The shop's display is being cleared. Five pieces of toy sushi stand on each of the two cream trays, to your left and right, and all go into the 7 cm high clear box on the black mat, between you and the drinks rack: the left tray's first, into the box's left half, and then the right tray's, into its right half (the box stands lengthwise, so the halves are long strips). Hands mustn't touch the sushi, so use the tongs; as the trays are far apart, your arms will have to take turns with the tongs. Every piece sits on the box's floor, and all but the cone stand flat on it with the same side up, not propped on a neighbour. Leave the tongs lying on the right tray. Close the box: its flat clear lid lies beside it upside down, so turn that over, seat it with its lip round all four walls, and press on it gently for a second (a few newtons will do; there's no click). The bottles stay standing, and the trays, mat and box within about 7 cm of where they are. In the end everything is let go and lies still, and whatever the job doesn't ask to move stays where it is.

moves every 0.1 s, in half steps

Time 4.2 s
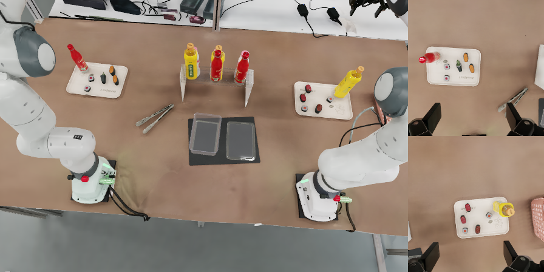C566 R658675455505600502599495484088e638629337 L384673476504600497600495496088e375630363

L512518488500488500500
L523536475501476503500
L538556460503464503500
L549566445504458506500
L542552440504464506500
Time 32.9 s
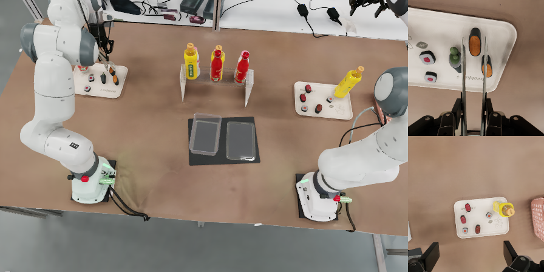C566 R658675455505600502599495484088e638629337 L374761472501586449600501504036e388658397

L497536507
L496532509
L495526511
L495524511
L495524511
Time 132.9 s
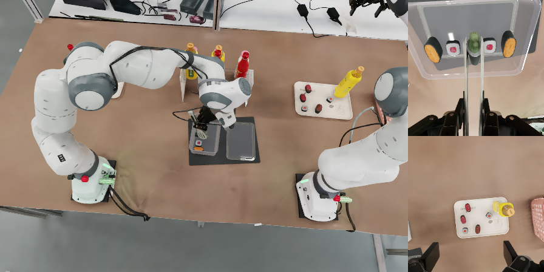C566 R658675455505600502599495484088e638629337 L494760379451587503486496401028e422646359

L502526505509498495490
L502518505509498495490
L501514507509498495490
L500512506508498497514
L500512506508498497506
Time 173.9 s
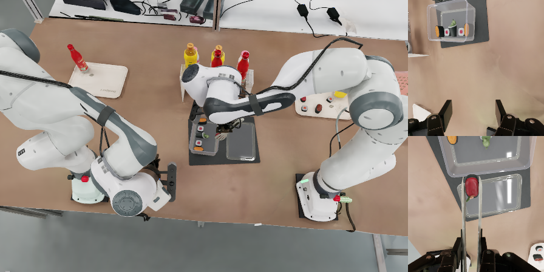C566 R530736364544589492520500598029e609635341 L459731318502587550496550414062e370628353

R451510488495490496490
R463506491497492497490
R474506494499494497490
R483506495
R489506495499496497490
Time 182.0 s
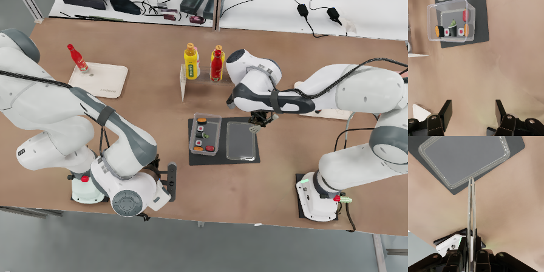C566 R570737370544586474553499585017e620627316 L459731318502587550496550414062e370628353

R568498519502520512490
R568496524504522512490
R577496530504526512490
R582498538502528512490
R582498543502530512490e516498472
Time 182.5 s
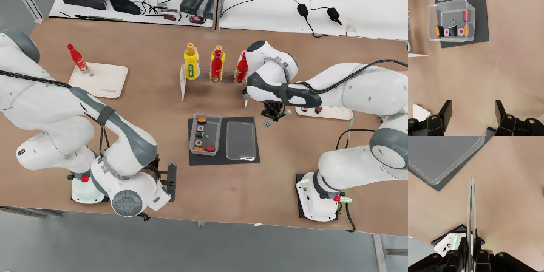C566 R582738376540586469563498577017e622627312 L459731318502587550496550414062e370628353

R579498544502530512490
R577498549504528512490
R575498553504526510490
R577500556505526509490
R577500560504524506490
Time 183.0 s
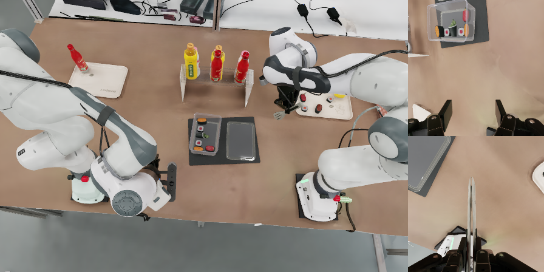C566 R598738386530587462579500561017e624627315 L459731318502587550496550414062e370628353

R577502565504524506490
R574504567502524505490
R568506571500526506490
R563506578500526506490
R561506584500528506490
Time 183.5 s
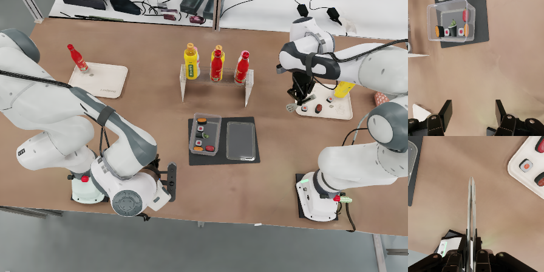C566 R612738395524588459587499550017e626627319 L459731318502587550496550414062e370628353

R560506585500528504490
R562506586500528504490
R562506586501528503490
R562504586501530503521
R562504586499530502521
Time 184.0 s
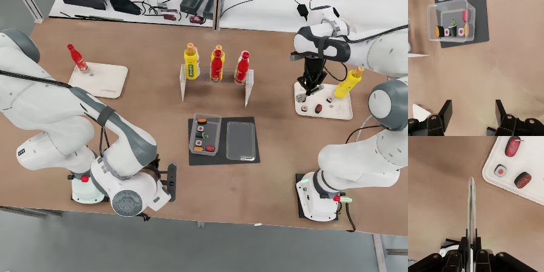C566 R625739409516588456594499534017e631628332 L459731318502587550496550414062e370628353

R562502584499530502521
R562508584498528504513
R561516582498528504500
R556518573497524503500
R546530562497520501500
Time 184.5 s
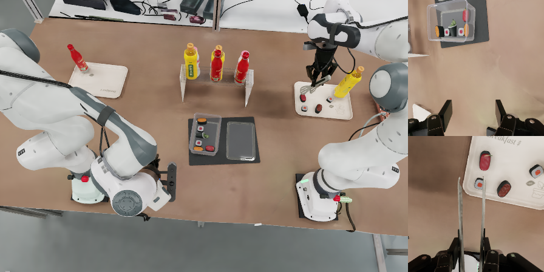C566 R637742423507589454599500516038e638632345 L459731318502587550496550413062e370628353

R535536551497516501500
R524538540498514499500
R520534534500510500500
R516522528502508501500
R512520524
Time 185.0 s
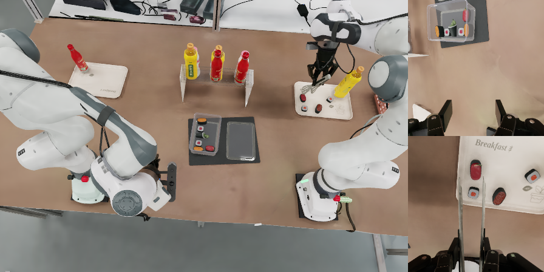C566 R641749428504588452600501509038e642636353 L459731318502587550496550413062e370628353

R509516519
R508518516
R507518514
R509520515
R509522515
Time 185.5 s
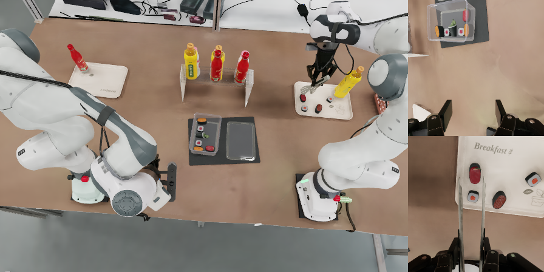C566 R642751429503588452600501509038e643637355 L459731318502587550496550413062e370628353

R508520512
R508514512
R507508509
R507504509
R507502509
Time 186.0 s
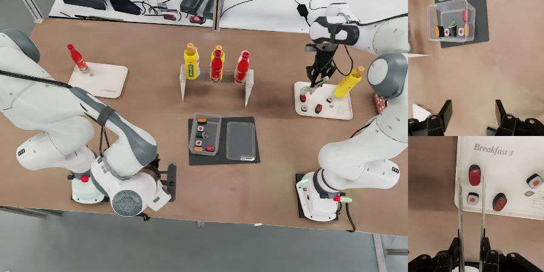C566 R642754429503588452600501509038e643638356 L459731318502587550496550413062e370628353

R507500509
R505500509
R504500506
R500500504
hold
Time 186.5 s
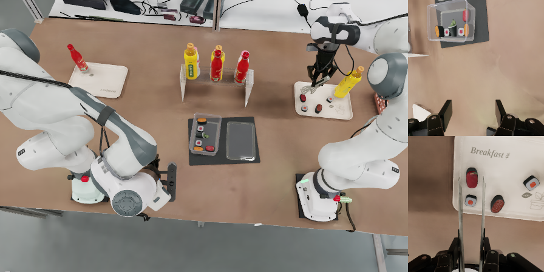C566 R643754431503588453600501508038e644638356 L459731318502587550496550413062e370628353

R496498500
R496500500
hold
hold
hold
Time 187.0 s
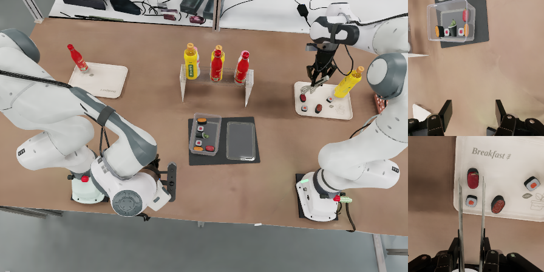C566 R643754431503588453600501508038e643638356 L459731318502587550496550413062e370628353

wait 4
R500514500
R500530500
R500544500502502501500
R499554497
R500552496
R501548492
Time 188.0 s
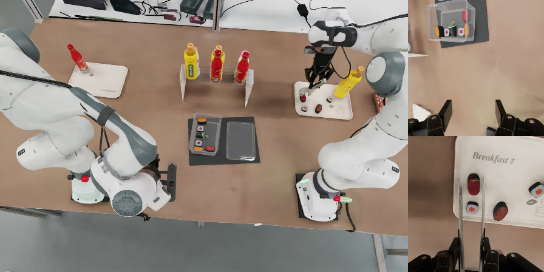C566 R642761432501589454600502507038e644640359 L459731318502587550496550413062e370628353

R501540492
R504536491
R504526491
R504516491
R502508490
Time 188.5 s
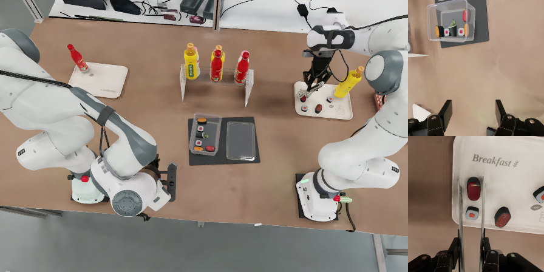C566 R642766432501588453600503507038e645642362 L459731318502587550496550413062e370628353

R501504492
R501502492
R501502492
R503500493501500498462
R503498493501500498462
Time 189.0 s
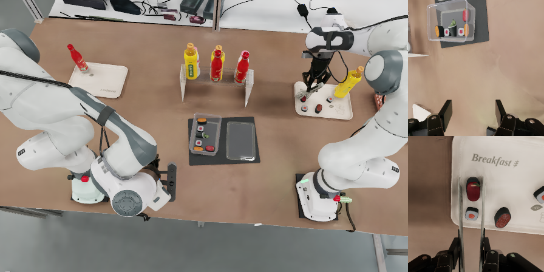C566 R642767431502588453600501507037e645642362 L459731318502587550496550413062e370628353

R502494494501500498463
R502494496501500498471
R502494496501500498471
R501494498500500500471
R501494498
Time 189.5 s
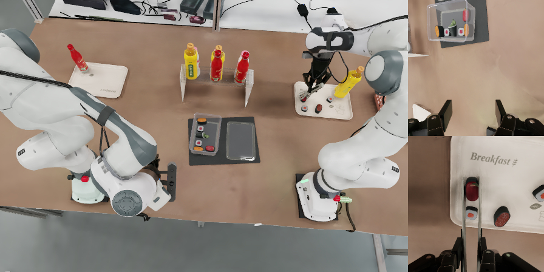C566 R643767431503589454600501507029e645641361 L459731318502587550496550413062e370628353

R500496500
hold
hold
R498476499
R498452499
R498418499
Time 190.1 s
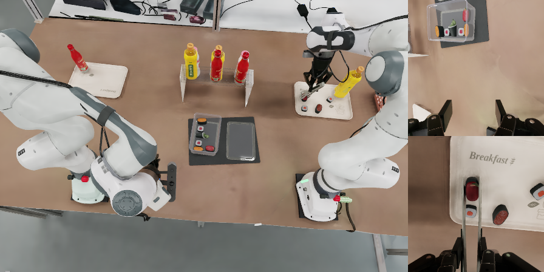C566 R643764430504589454600500507029e644640359 L459731318502587550496550413062e370628353

R497394501
R490378498501498503490
R480374496500496506490
R460380477499490508490
R443390461498484510490
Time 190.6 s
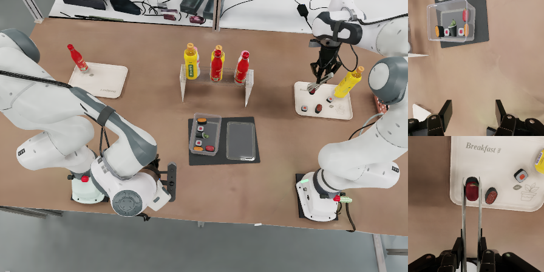C566 R643743428508589454599496509029e640634350 L459731318502587550496550413062e370628353

R430420445498478510490
R422448433498474510490
R423472425498474510490
R425488419498474510490
R425496419498474510490
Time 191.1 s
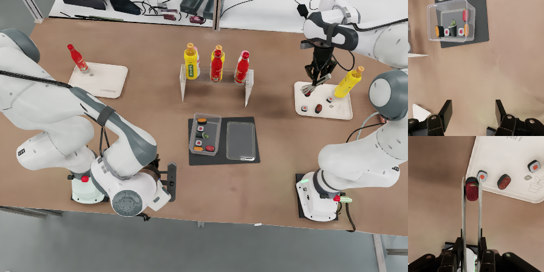C566 R633734418514588455597496523029e635630338 L459731318502587550496550413062e370628353

R425498421498474510490
R443500444500480511490
R440500447501480509490
R436500445502478512490
R426500439500474511490
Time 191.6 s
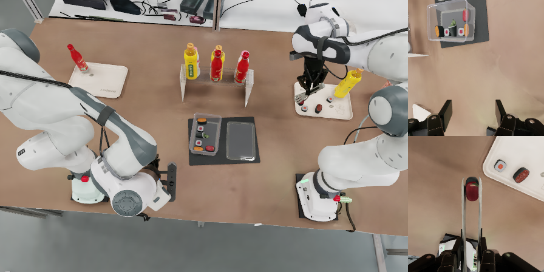C566 R623734406520588456593497536029e630627328 L459731318502587550496550413062e370628353

R439498453500480511490
R436498452501478509490
R429498451502478510490
R419498445500474511490
R409498443500472511490
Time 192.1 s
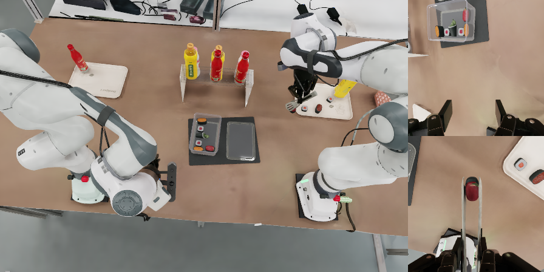C566 R611735396526588459586497550029e626627319 L459731318502587550496550413062e370628353

R405496441501470509490
R404496445501470509490
R402496449500470511490
R401496452500470511490
R400496454498470510490
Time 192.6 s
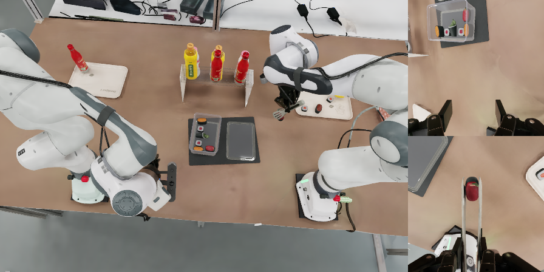C566 R596735385533588466576497565029e624627312 L459731318502587550496550413062e370628353

R398496460498470510490
R392496462495470511490
R389496465495470511490
R412492478495478511490
R406492482494478510490
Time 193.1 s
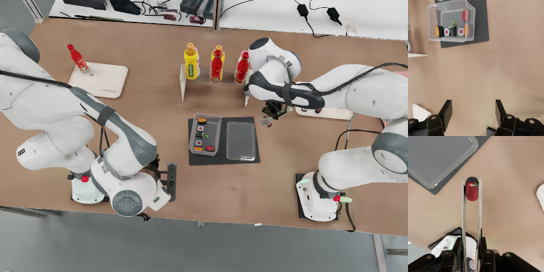C566 R583735379539588473564495577029e623627309 L459731318502587550496550413062e370628353

R398494486492478510490
R383496484492476510490
R399498488490480509490
R395500493490480509490
R392500499491480507490
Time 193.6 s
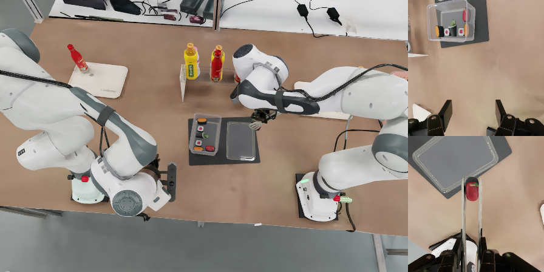C566 R570735374541589478553496585029e621627311 L459731318502587550496550413062e370628353

R381500500491476505490
R399500504492482503490
R393500501490482502490
R391500502490480502490
R381498500490478502490
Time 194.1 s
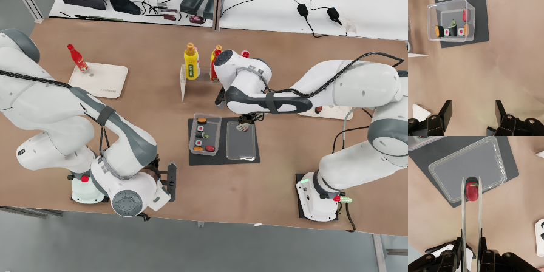C566 R555735373543589486539496592029e618628323 L459731318502587550496550413062e370628353

R399496499488484502490
R396498500488484504490
R393498503488482502490
R384498504488478502490
R403498499488484502490
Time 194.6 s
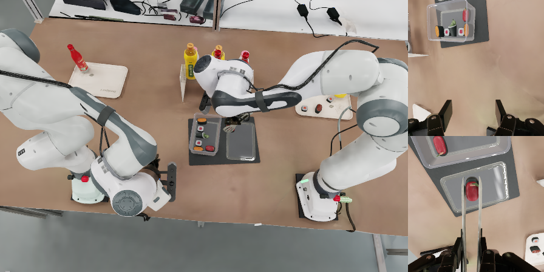C566 R540735372545589492526496596029e613632336 L459731318502587550496550413062e370628353

R406504498488486502490e446548584
R415508502488488502490
R418508505491488501490
R424508505491490501490
R435506505491494501490
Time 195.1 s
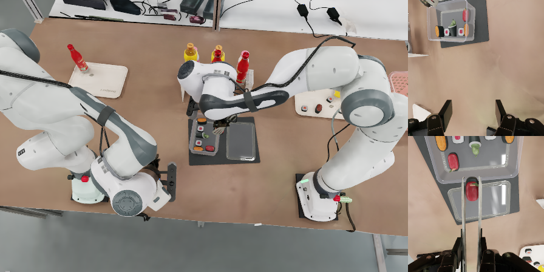C566 R528737371545589495516497599029e606637343 L459731318502587550496550413062e370628353

R446512506491496501490
R456514508491498501490
R462516508492498499490
R465516507492500499490
R465516505492500499490
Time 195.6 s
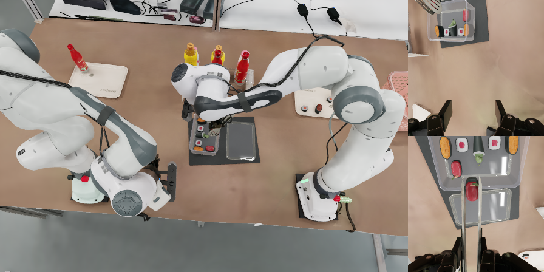C566 R524739371545589496513498599029e603640347 L459731318502587550496550413062e370628353

R465516505494500500490
R469512507494500500490
R474508506494502500490
R477504508493502501490
R480502507493504501490
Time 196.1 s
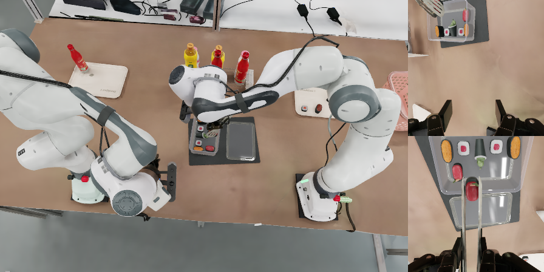C566 R522741371545589497512498599029e601642348 L459731318502587550496550413062e370628353

R480502507494502500490
R480502507494502500490
R480502507494502500490
R483504504493502501490
R488502502
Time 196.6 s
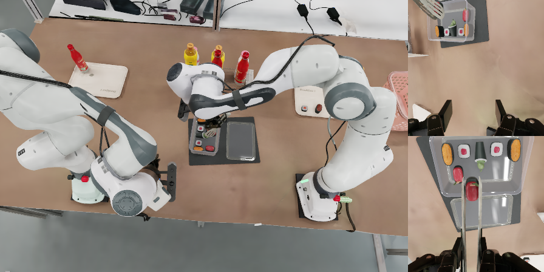C566 R520741372546589494513500599029e599644351 L459731318502587550496550413062e370628353

R494500500
R499496497
R502494496
R503494497
R504496500
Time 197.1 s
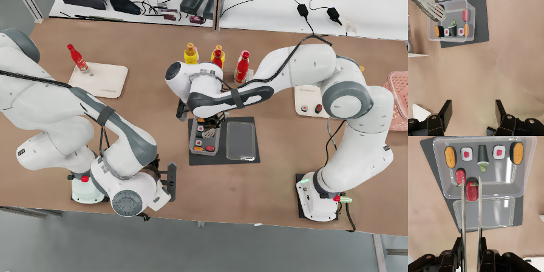C566 R519741372545589492513502599029e599645352 L459731318502587550496550413062e370628353

R507496503
R507498503
R507498503
R507498503
R507498503
R506498500
R506498500
R505498498
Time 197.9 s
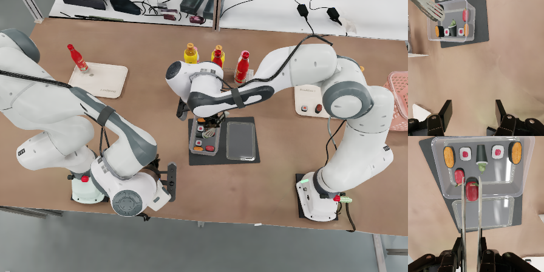C566 R519741372545589493513502599029e599645352 L459731318502587550496550413062e370628353

R505498498
R505500498
hold
hold
hold
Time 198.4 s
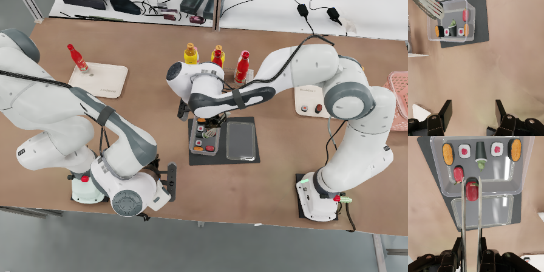C566 R520741372546589494513501599029e599644351 L459731318502587550496550413062e370628353

R496502500
R496520500
R496538500
R497556501
R498568504
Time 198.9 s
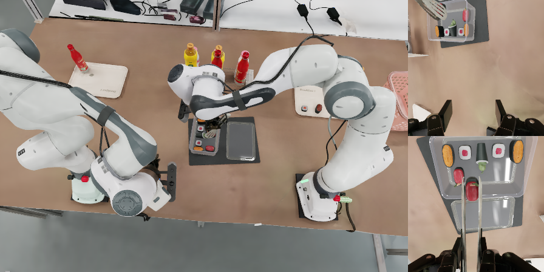C566 R520744372545589494512501599029e600645352 L459731318502587550496550413062e370628353

R497574507
R495574507
R491570505
R488564502
R487558501
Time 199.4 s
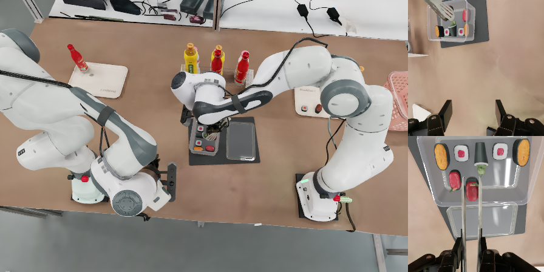C566 R522754373545589494512501599029e599646354 L459731318502587550496550413062e370628353

R487552501
R487550501
R487550499
R486548496
R486548492
